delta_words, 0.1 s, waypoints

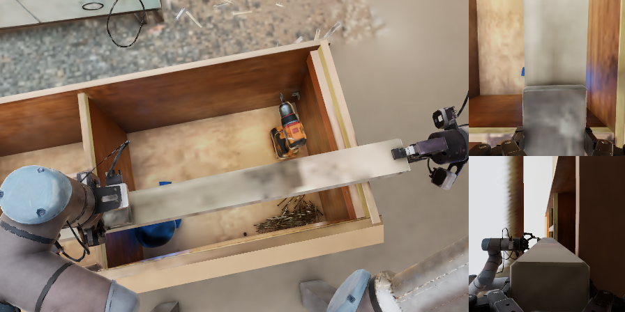R 348 785 167, -98 4 -18, 4 100 0, 78. L -283 760 44, -8 100 -2, 19 0 -98, 68. Camera 1229, 0 98 22, 100 0 0

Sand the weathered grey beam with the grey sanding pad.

R right 0 tipaway 0 close 29 L right 66 up 3 away 12 tipright 2 close 19
